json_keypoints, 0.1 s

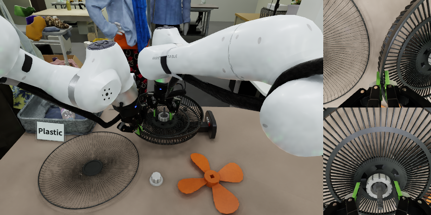R 610 -6 84, 0 0 -100, -32 -95 0, 61. L 497 82 101, 21 -18 -96, 73 -62 28, 8. Camera -50 3 570, 83 0 -56, 1 -100 2
{"right": {"points": [609.9, -6.2, 204.3, 622.9, 32.2, 84.3, 596.7, -44.8, 84.3]}, "left": {"points": [471.9, 102.8, 216.2, 507.4, 73.0, 104.7, 487.1, 90.4, 97.1]}}

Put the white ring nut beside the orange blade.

{"right": {"points": [610.8, -8.4, 205.1, 622.8, 8.5, 85.1, 599.1, -25.2, 85.1]}, "left": {"points": [471.8, 102.7, 216.3, 504.6, 75.4, 103.7, 489.9, 87.9, 98.2]}}
